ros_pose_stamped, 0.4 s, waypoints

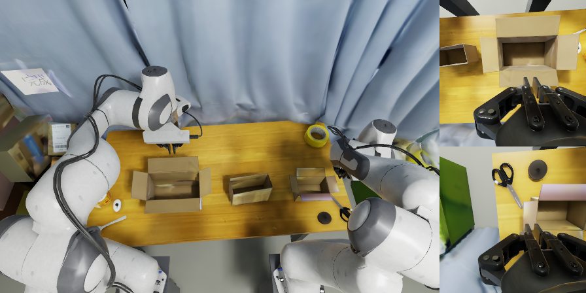R 348 -515 182, -2 0 -100, 0 100 0, 12. L 385 169 348, -14 0 -99, 0 100 0, 13. Camera -134 10 1202, 53 -2 -85, -2 -100 0
right_pose: {position: {x: 0.3479, y: -0.5154, z: 0.1822}, orientation: {x: -0.001, y: -1.000, z: -0.001, w: 0.008}}
right_gripper: {position: 0.0124}
left_pose: {position: {x: 0.3848, y: 0.1692, z: 0.3475}, orientation: {x: -0.001, y: -0.998, z: 0.001, w: 0.069}}
left_gripper: {position: 0.0130}

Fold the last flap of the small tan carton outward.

right_pose: {position: {x: 0.3540, y: -0.4861, z: 0.2470}, orientation: {x: 0.001, y: -1.000, z: 0.000, w: 0.000}}
right_gripper: {position: 0.0730}
left_pose: {position: {x: 0.3849, y: 0.1690, z: 0.3474}, orientation: {x: -0.001, y: -0.998, z: -0.001, w: 0.069}}
left_gripper: {position: 0.0738}
